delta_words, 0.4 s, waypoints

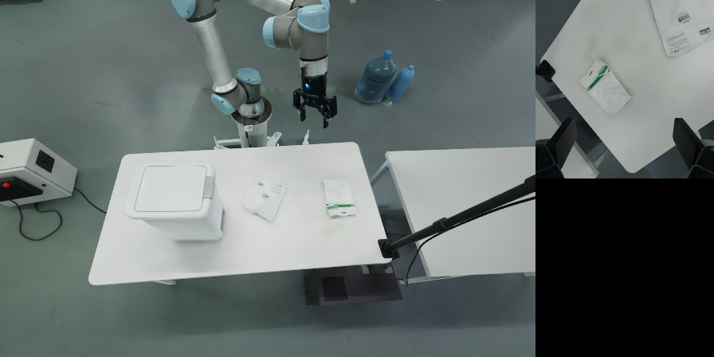R 159 586 529, 14 94 -32, -72 32 61, 87. Camera 959, 0 88 48, 100 -1 0

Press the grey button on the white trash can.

R left 133 up 19 near 142 tipaway 8 cw 25 tipleft 6
